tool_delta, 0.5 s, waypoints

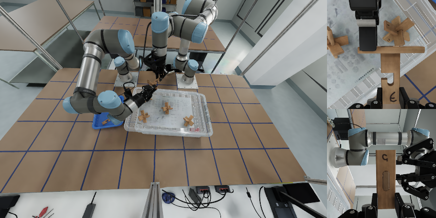R -32 466 427, 66 1 75, 0 -100 1, 28. L -3 455 508, 0 100 0, -76 0 65, 28. Camera 819, 5 87 50, 100 -6 0

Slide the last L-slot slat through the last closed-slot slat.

R500500530500500500472 L500500500500500500472
